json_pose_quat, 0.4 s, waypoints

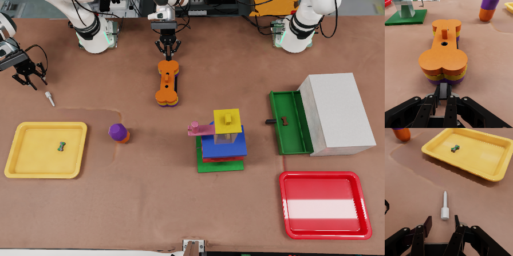R 287 -745 61, 51 33 -80, 55 -84 0, 50. L 113 -130 39, 75 1 -67, 0 -100 -1, 17. Camera 874 25 1039, -35 -3 -93, -1 100 -2
{"right": {"position": [0.287, -0.745, 0.061], "rotation": [0.090, -0.908, -0.272, -0.306], "gripper": 0.050}, "left": {"position": [0.113, -0.130, 0.039], "rotation": [0.004, -0.913, 0.002, -0.409], "gripper": 0.017}}

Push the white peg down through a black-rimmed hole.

{"right": {"position": [0.292, -0.742, 0.064], "rotation": [0.093, -0.906, -0.269, -0.314]}, "left": {"gripper": 0.000}}
